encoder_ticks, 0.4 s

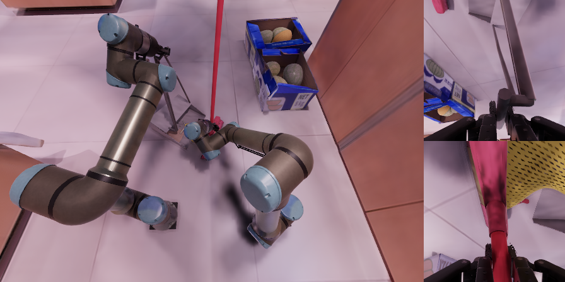R joints 127 -73 114 -156 -128 59, 491 31 171, 63 -29 -72, 47 88 5, 22. L joints 71 -97 85 -124 -91 1, 606 237 563, 67 -23 -70, 33 94 0, 13. Camera -123 37 1065, 48 0 -87, -2 -100 -1
3496,1221,3348,275,590,2718,22,2858,949,3013,638,1017,2059,13

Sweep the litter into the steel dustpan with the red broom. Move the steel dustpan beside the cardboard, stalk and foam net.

3514,1253,3298,308,586,2739,0,2858,949,3013,638,1017,2059,0
